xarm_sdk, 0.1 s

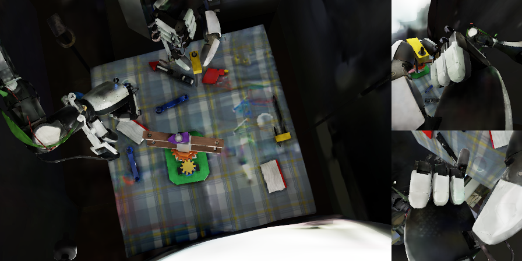R 404 -167 76, -1 1 -100, 66 -75 -1, 62, tips 36 121 74, 39 33 81, 22 77 8, 37 76 -6, 51 75 -20. L 390 14 341, 86 1 -51, 1 -100 -1, 14, tips 45 -88 66, 42 -46 68, 27 -70 9, 41 -69 -5, 55 -66 -17. Camera 666 -52 1104, -19 5 -98, 23 97 0
right.set_servo_cartesian([404.2, -167.3, 76.0, -179.2, 0.2, 41.1])
right.set_gripper_position(552)
right.move_thumb(36.0, 120.7, 73.9)
right.move_index(39.4, 32.8, 81.0)
right.move_middle(21.8, 77.4, 7.5)
right.move_ring(37.4, 75.9, -5.5)
right.move_little(51.2, 75.0, -19.6)
left.set_servo_cartesian([389.7, 13.7, 340.8, -179.1, -59.6, -0.1])
left.set_gripper_position(124)
left.move_thumb(44.7, -88.1, 65.7)
left.move_index(42.3, -46.0, 67.7)
left.move_middle(26.6, -70.1, 8.6)
left.move_ring(41.1, -68.6, -4.9)
left.move_little(55.0, -66.2, -17.4)

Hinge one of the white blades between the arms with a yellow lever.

right.set_servo_cartesian([404.0, -167.7, 58.6, -179.2, 0.2, 41.0])
right.set_gripper_position(605)
right.move_thumb(36.1, 120.3, 73.9)
right.move_index(39.4, 33.0, 80.9)
left.set_servo_cartesian([389.4, 13.7, 340.8, -179.2, -59.7, -0.1])
left.set_gripper_position(0)
left.move_thumb(44.7, -88.3, 65.7)
left.move_index(42.3, -45.1, 68.0)
